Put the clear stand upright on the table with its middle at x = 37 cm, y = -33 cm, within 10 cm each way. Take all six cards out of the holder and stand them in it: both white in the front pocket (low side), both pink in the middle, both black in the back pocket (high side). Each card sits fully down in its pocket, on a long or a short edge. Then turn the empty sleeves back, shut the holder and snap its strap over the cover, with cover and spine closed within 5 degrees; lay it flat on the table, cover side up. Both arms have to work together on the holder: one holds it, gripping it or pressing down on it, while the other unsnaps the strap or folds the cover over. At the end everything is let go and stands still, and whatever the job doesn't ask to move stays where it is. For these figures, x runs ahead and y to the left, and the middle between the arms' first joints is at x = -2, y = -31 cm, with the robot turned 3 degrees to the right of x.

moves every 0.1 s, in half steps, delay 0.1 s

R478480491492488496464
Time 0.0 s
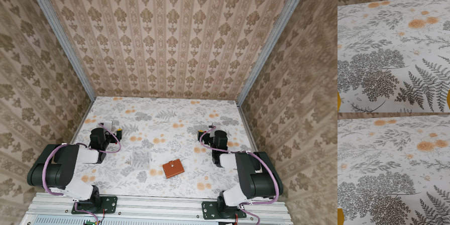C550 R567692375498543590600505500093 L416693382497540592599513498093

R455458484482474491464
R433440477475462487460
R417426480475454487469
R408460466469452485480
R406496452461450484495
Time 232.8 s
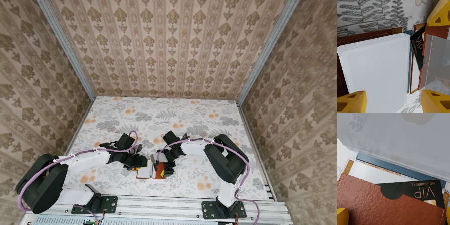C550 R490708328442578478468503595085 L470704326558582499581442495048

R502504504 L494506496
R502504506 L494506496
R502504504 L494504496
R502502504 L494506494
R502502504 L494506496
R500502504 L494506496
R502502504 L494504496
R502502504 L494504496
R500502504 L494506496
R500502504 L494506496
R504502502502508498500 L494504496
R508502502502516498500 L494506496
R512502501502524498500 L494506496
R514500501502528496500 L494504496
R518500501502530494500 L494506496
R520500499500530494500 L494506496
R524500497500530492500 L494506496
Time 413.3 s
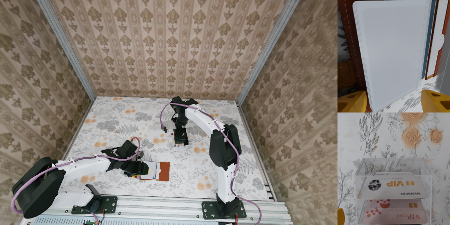C550 R513684366478598499488499599092 L472707317555583495583445493048

R496474450495524522500 L529448513501498470500
R491480436493532528500 L533436515500498458500
R485492435494528536500 L539426520500498448500
R477498439496522544500 L541426522499498442500
R471506443498514550500 L547432522500500448500
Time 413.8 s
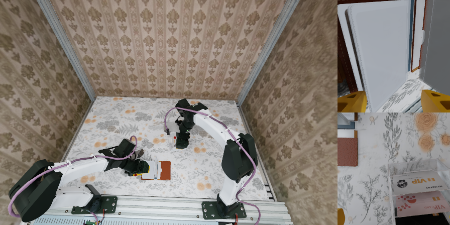C550 R514677352464593500500500600092 L475701318568573494573432495048

R467510441500510554500 L551434522500500456500
R465506443503508556500 L553438524502500466500
R466502445503506558500 L551446526503500476500
R466500449503504560500 L541456524503500482500
R466500449503504560500 L533458521503500484500
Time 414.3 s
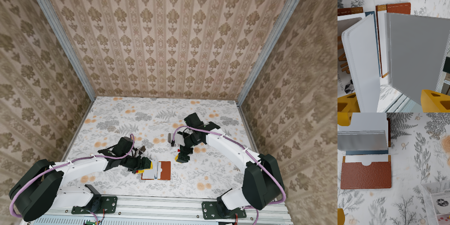C550 R512678337441580501503501600092 L480697320577563494563423496048

R468510453502504552500 L525460519503500486500
R470514463504504546500 L521464517503500488500
R473514475504502538500 L521464517503500488500
R475516483503502530500 L521466515503500488500
R475512487503500524500 L519468515503500488500
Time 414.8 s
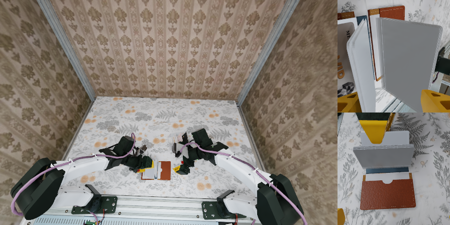C550 R510682326422562504506501600092 L481696321578563494563422497048

R479514487503500520500 L519468515503500488500
R481512487501498518500 L519468515505502488500
R483514487501498516500 L519468513505502488500
R485514487501498516500 L519468515503502488500
R485516485501498514500 L519468515503500488500
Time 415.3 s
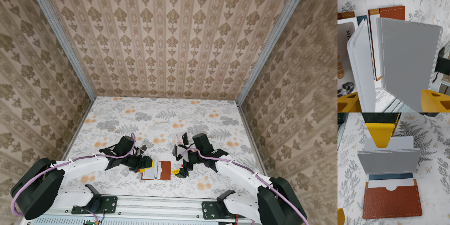C550 R509684324418557505506500600092 L481696321578563494563422497048

R487514487501498512500 L519468515503500488500
R488508491500498510500 L519466515505500488500
R490506492500498510500 L519466515505502488500
R492506492498498508500 L519466515505502488500
R492508492498498506500 L519466515505500488500
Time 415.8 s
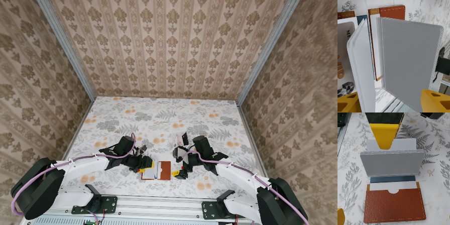C550 R508685323416554506506499600092 L481696321578563494563422497048

R492510492498498506500 L519466515505500488500
R494510492 L519466515505500488500
R494510492 L519466515505500488500
R494510492 L519466515505502488500
R494510492 L519468513505502488500
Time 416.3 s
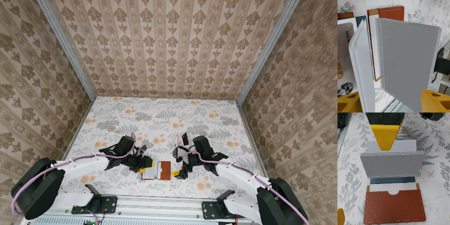C550 R508685323415553506506499600092 L482695321578562494562421497048

R494510492 L517472511504502490500
R494510492 L515476511504500492500
R494510492 L512476509504500492500
R494510492 L512476509504500492500
R494508494 L512476509504500492500
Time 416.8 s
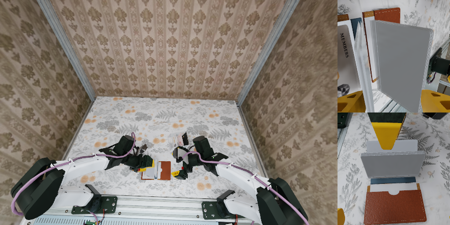C550 R508685323415552505506499600092 L482695321579561494561421497048

R494504496 L512476509504502492500
R496504500 L512476509504502492500
R498506500 L512476509504502492500
R500506500 L512476509504500492500
R500508498 L512478509504500492500
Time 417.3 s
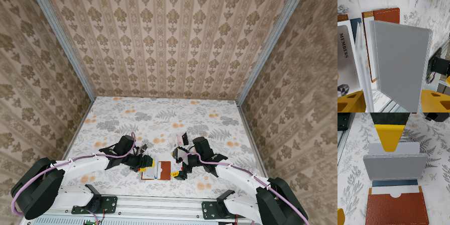C550 R507685322414551505505499600092 L482695321579561494561421497048

R500508498 L510480508504500492500
R500508498 L510482508504500494500
R500508500 L510482506504502494500
R500508500 L508484506504502494500
R500506500 L508484506502500494500
R500508500 L508484506502500494500
R500508498 L508484506502500494500
R500508498 L508484506504500494500
R500508500 L508484506504500494500
R500506500 L508484506504500494500
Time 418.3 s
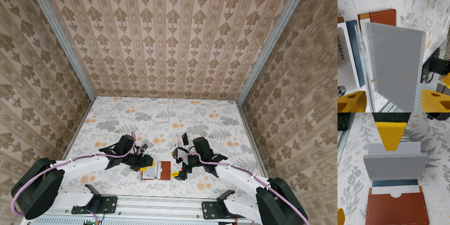C550 R507685322414551505505499600092 L483694322580560494560420496048

R500506500 L508484506
R500506500 L508486506
R500506500 L506486506
R500506500 L506486504
R500506500 L506488504
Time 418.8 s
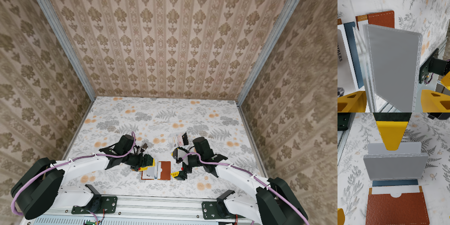C550 R507685322414551505505499600092 L483693322580560495560420496048

R500506500 L506488504
L506488504
L504488504
L504488504
L504488504
L504490504
L510488506
L516488505502498498500
